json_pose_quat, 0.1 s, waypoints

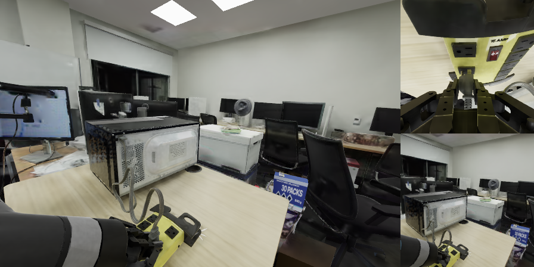R 377 -311 76, 75 8 -65, 0 99 13, 21. Camera 223 -531 376, 80 56 -22, 59 -81 6
{"arm": {"position": [0.377, -0.311, 0.076], "rotation": [0.413, 0.025, 0.909, 0.058], "gripper": 0.021}}

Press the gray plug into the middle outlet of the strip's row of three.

{"arm": {"position": [0.377, -0.311, 0.072], "rotation": [0.412, 0.025, 0.909, 0.059], "gripper": 0.000}}
